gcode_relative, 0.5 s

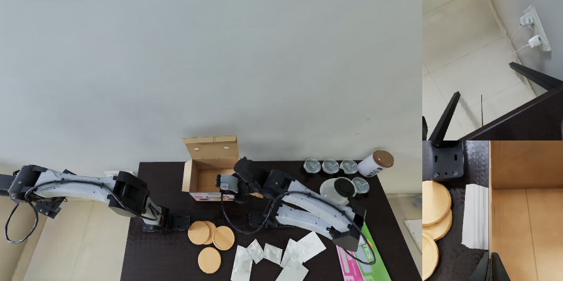R 77 -21 184, 5 62 -78, 100 -7 1, 2. L 65 543 255, 21 20 -96, 89 -45 10, 98. Camera -162 47 1001, 50 -2 -86, -3 -100 1

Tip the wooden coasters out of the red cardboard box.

T1 G91 G1 X0.0 Y2.0 Z-1.3 A0.4 B1.0 C0.2 S0.0
T2 G91 G1 X0.0 Y0.0 Z0.0 A0.0 B0.0 C0.0 S98.2
